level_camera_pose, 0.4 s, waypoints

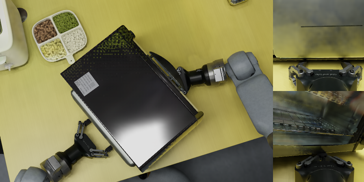R 53 1136 264, -95 30 -14, -22 -27 94, 0. L -88 1141 131, 73 30 61, 64 -1 -77, 99. Camera 1146, 0 98 21, 100 0 0
R513784316405530486478473594000 L478785283573530561564499423099

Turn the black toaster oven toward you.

R512782316405529486477473593000 L478784283572530562565500424099
